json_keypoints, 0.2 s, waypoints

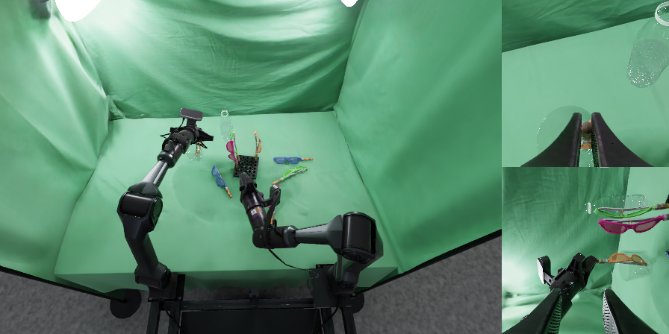R 273 10 233, 94 30 -17, -18 -1 -98, 27. L 533 200 179, 72 -4 -70, -19 -97 -14, 9. Camera -170 -18 1026, 53 0 -85, -2 -100 -2
{"right": {"points": [159.9, -25.7, 253.7, 276.8, 10.0, 256.3, 268.5, 9.7, 210.0]}, "left": {"points": [447.0, 204.1, 262.2, 530.2, 185.6, 176.5, 535.6, 213.5, 180.5]}}

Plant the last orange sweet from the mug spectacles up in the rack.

{"right": {"points": [159.9, -25.6, 253.8, 277.0, 9.9, 256.6, 268.5, 9.6, 209.8]}, "left": {"points": [446.1, 205.2, 282.6, 530.2, 190.8, 197.5, 533.9, 210.3, 200.3]}}
